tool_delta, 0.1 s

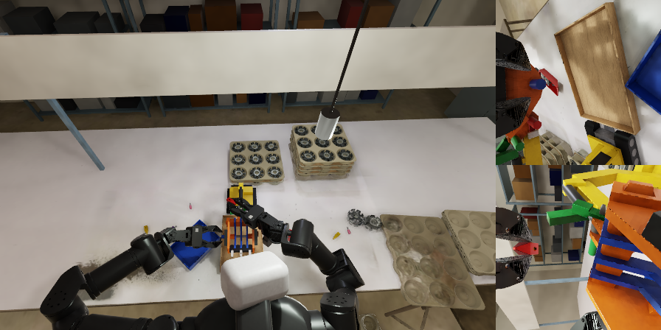R -70 907 548, -72 25 65, -68 -4 -73, 17. L -125 1037 446, 72 64 27, -1 -37 93, 36. Camera 1258, 0 77 64, 100 0 0

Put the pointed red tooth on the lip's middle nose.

R522519514500506507483 L500500500500500500499
